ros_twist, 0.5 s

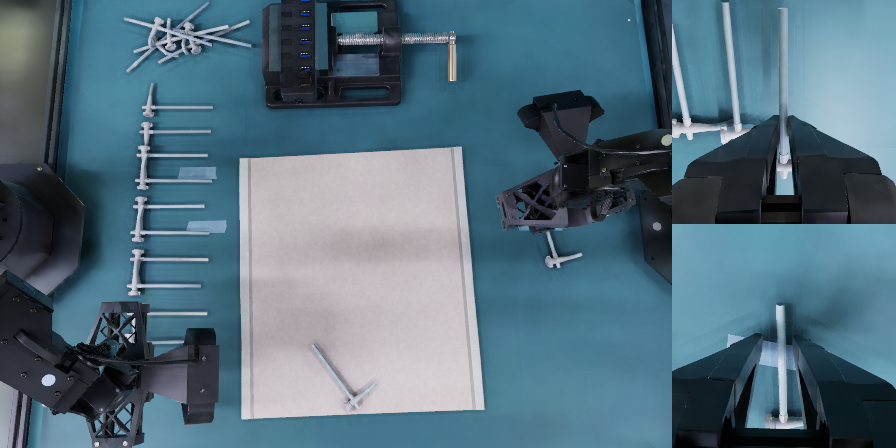R 23 -247 14, 0 1 -100, 16 -99 -1, 16. L -174 261 54, 2 2 -100, -100 -1 -2, 2. Camera -159 4 784, 22 3 -97, 0 -100 -3

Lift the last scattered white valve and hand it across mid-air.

right_twist: {linear: {x: 0.001, y: 0.000, z: 0.000}, angular: {x: 0.00, y: 0.00, z: 0.01}}
right_gripper: {position: 0.000}
left_twist: {linear: {x: -0.001, y: 0.001, z: -0.051}, angular: {x: 0.00, y: 0.00, z: 0.00}}
left_gripper: {position: 0.000}
